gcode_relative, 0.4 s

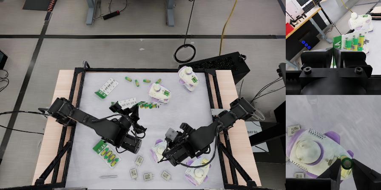R -145 -126 202, 23 28 -93, 81 -58 3, 13. L -7 42 309, 86 -44 -27, -52 -69 -50, 1. Camera -287 16 1031, 42 0 -91, 1 -100 1

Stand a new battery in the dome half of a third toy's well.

T1 G91 G1 X-2.1 Y0.4 Z-1.2 A0.0 B0.1 C0.0 S0.0
T2 G91 G1 X0.0 Y0.0 Z0.0 A0.0 B0.0 C0.0 S0.0
